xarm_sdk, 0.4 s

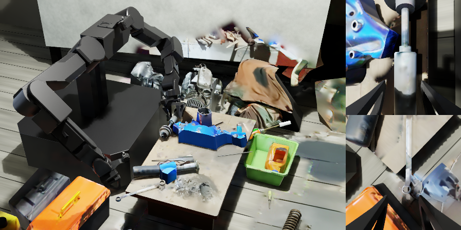R 256 -485 71, 29 27 -92, 69 -72 0, 46. L 297 87 31, 34 -43 -84, -93 -1 -37, 52. Camera 879 -1521 1215, -29 77 -56, 94 35 0
right.set_servo_cartesian([255.8, -485.2, 71.4, 179.7, -23.4, 43.8])
right.set_gripper_position(391)
left.set_servo_cartesian([296.8, 87.0, 31.4, -156.3, -23.6, -99.6])
left.set_gripper_position(444)

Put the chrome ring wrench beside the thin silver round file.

right.set_servo_cartesian([256.2, -505.6, 66.0, 179.2, -21.6, 42.0])
left.set_servo_cartesian([295.9, 90.6, 26.7, -157.1, -22.6, -99.1])
left.set_gripper_position(462)
